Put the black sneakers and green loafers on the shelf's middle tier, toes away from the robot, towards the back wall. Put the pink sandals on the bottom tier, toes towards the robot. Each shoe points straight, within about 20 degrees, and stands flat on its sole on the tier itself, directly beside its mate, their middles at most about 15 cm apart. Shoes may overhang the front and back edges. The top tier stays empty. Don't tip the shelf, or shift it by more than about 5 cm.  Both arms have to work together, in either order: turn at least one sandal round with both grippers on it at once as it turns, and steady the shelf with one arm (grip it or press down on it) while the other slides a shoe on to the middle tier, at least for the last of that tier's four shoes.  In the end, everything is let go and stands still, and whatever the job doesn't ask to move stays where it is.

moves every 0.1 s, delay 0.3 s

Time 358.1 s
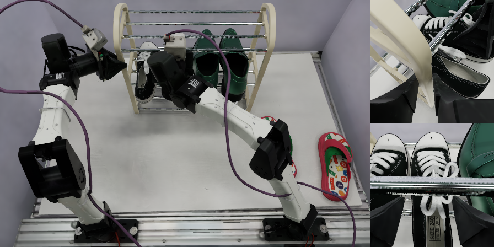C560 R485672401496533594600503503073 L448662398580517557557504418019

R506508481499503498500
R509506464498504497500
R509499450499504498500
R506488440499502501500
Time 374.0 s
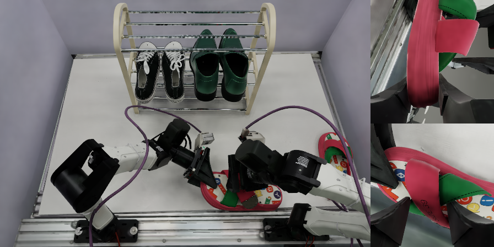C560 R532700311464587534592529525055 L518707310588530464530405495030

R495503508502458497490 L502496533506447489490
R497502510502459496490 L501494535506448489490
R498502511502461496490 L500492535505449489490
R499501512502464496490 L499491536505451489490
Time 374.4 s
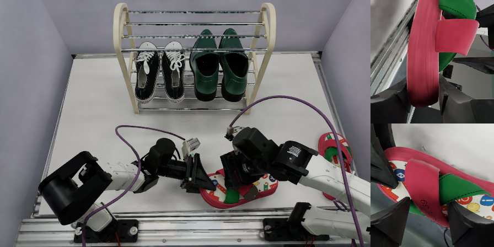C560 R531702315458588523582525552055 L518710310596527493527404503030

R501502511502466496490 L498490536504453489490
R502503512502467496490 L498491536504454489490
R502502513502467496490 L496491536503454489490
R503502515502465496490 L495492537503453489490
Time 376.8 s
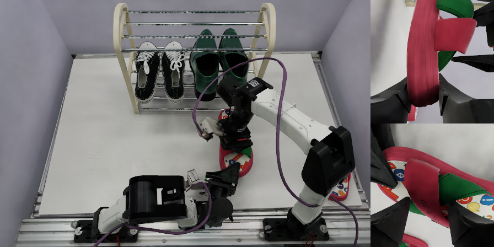C560 R534706344475595480467511594055 L536716332526507596499400507030

R501500503 L499498499
R501500503 L499498499
R501500503 L499498500
R501500503 L499498500
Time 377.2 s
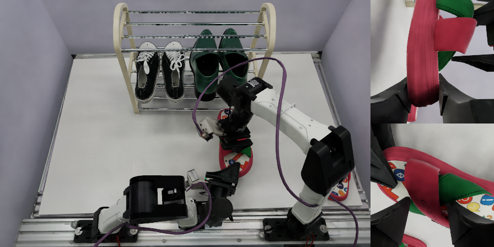C560 R534706344475595479466511593055 L536716332525507597500400507030

R501500503 L499498500
R501500503 L499498500
R501500503 L499498500
R501500503 L499498500
R500500503 L499498500
R500500503501501500533
R500500503501501500533
R500500503501501500531
R501500493497501500500 L498499501
R502500492496501499500 L498499502
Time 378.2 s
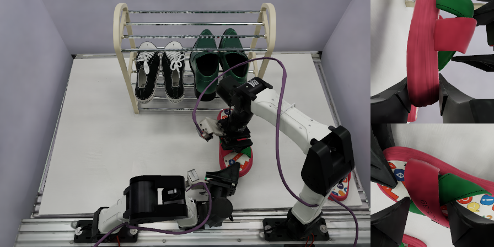C560 R534706345475595481466509593070 L537716331526506596499400507030

R502500492496501499500 L498499502
R502500492496501500500 L498499502
R502500492496501500500 L498499502
R501500492496501500500 L498499502
R503487490496501499500 L498499501
R505475488495501498500 L498499501
R506458488495502497500 L498500501
R505447488495503498500 L499502501
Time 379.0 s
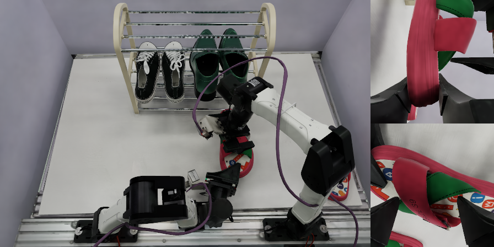C560 R534706347474595484466507594088 L537716331526506596499400507030

R507455489495512497500 L500503500
R511468490495521496500 L501503500
R523484488492538492500 L501503500
R531489489492552490500 L501503500
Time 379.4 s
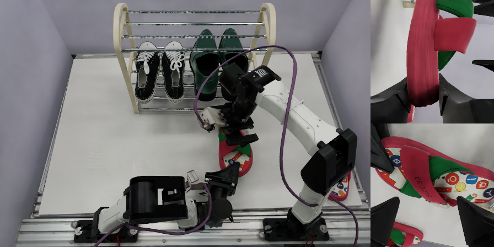C560 R534693348474596487467504594088 L536715332524505597497400506030

R540491491493563489500 L501503500
R546491491494570488500 L501503500
R550495489494573487500 L501503499
R552501488494574486500 L501502499
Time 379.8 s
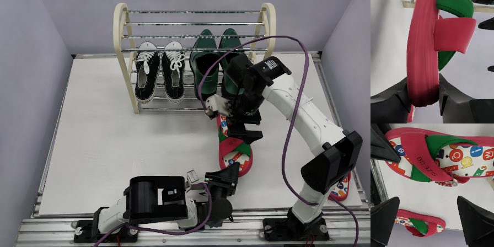C560 R541688348479597491499509600088 L536715332524505597497400506030

R552506489494574485500
R552508490496574484500
R553509493499574483500
R554509494502573482500
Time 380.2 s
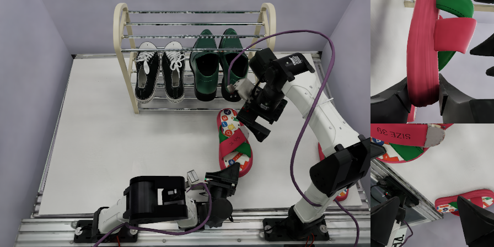C560 R558686348489599499563507578088 L536715331525506597498400507030

R554510495506573481500
R554511497509572480500
R555512499512572479500
R555512502514571478500
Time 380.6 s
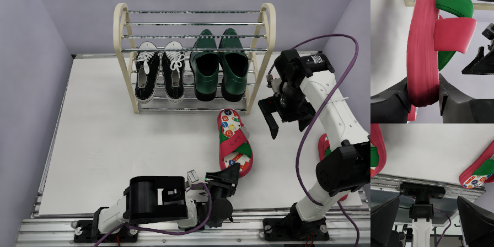C560 R576689347506600498598494519088 L536716331525506596499400507030

R557512504517571477500
R558513504519571476500
R559513504521571475500
R560512505523570474500
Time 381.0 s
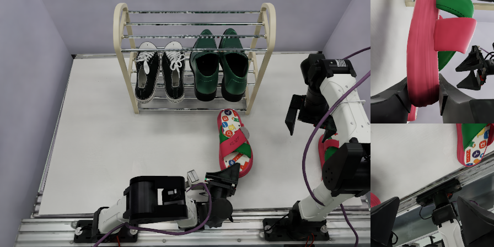C560 R594693346524597493584476452088 L536716331525506596499400507030

R561512505525569473500
R562512505526568473500
R557514504524561475500
R552514503522554477500
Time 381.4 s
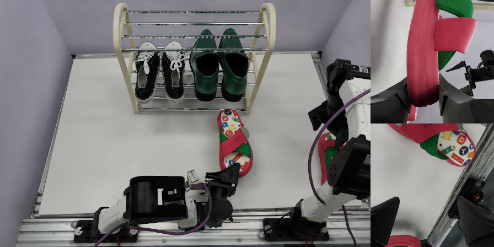C560 R612696346539591486529474408088 L536716331525506596499400507030

R537514502515539484500
R525514500510527489500
R513511500505516494500
R506509500502509496500
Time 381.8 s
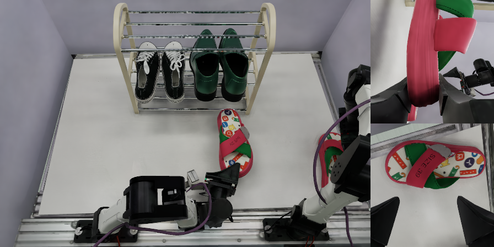C560 R628699346548585479470494405088 L536716331525506596499400507030

R502507500500505497500
R501507500499503497500
R501506499499502498500
R501506499498502498500
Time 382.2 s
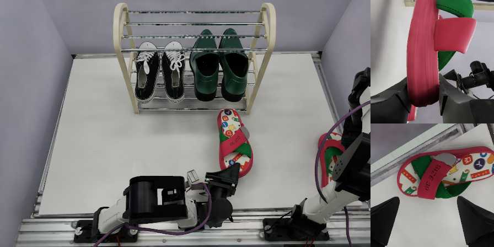C560 R633700347549584478454503411088 L536715331525506596499400507030

R500506499
R500505499
R499502499
R500500500
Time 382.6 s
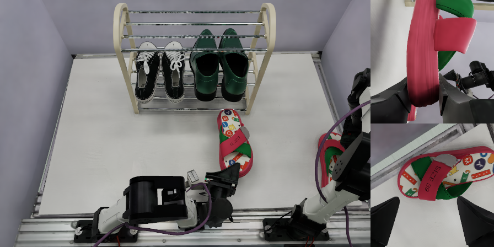C560 R633701346550584476452504412088 L536715331525506596499400507030

hold
hold
hold
hold
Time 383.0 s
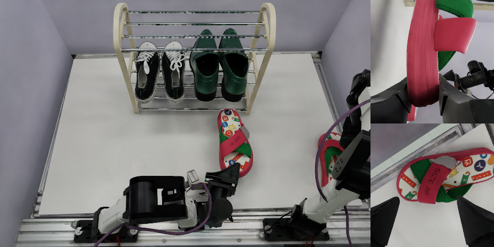C560 R634702346550583475451503413088 L536715331525506596499400507030

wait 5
R502508500501498498500 L505501504501505501490
R506516500501497497500 L510502508501510502490
R506525498500497497500 L510504517502512503490
R506526498501497497500 L509507527502511504490
R506526500502498497500 L507508537502508504490
R505527501503499497500 L508510542501507505490
